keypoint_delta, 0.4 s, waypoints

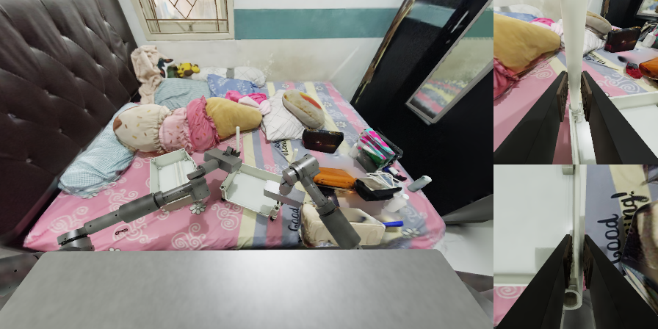R 157 666 351, 10 97 23, 92 0 -40, 10. L -51 572 572, 45 43 78, 86 1 -50, 14. Base. Head 0 49. Camera 774, 0 75 66, 100 0 0

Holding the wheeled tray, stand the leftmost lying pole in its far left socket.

R500500500505500497494500502 L492514489498486509508486503 B500500501
